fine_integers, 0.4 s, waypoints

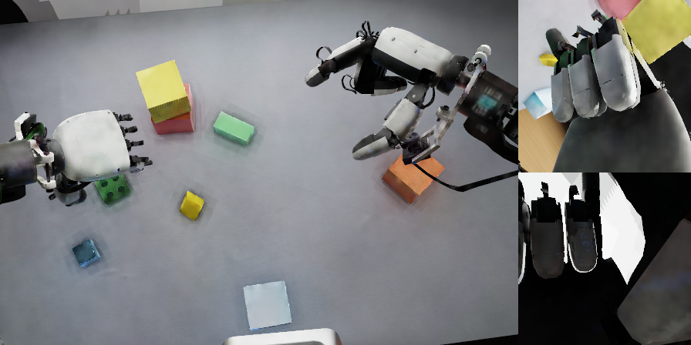R 437 -109 210, -37 93 1, -93 -37 0, 89, tips 34 133 70, 39 17 79, 26 76 4, 40 74 -8, 53 73 -26. L 433 220 41, -46 -18 -87, 37 -93 0, 72, tips 33 -122 73, 33 -25 77, 20 -73 12, 33 -72 -2, 47 -71 -15. Camera 162 22 974, 26 -3 -96, -11 -99 0
43720,-10944,20983,-14800,9987,14912,8882,3448,13279,6987,3913,1652,7861,2611,7583,423,3968,7362,-825,5299,7315,-2599,43312,21971,4060,28922,5459,-7729,7204,3316,-12222,7338,3348,-2515,7728,1986,-7260,1184,3331,-7175,-199,4726,-7120,-1549

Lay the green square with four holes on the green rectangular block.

43543,-10791,21004,-14857,9958,14980,9407,3461,13229,6993,3925,1705,7861,2611,7583,423,3968,7362,-824,5299,7315,-2599,42924,21967,1807,28812,5726,-7830,6903,3311,-12244,7338,3333,-2443,7737,1987,-7260,1184,3331,-7175,-200,4726,-7120,-1549
